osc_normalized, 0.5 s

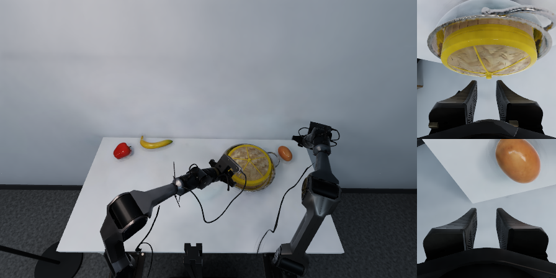R 504 -487 154, 47 -18 -86, 35 94 0, 23. L 339 -111 176, 49 -62 -61, 77 63 -1, 24. Camera -103 4 951, 62 -2 -78, 0 -100 2

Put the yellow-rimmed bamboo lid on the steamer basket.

[0.000, 0.000, 0.000, 0.000, 0.000, 0.000, 0.52, -0.008, 0.020, 0.011, 0.009, 0.004, 0.003, 0.52]
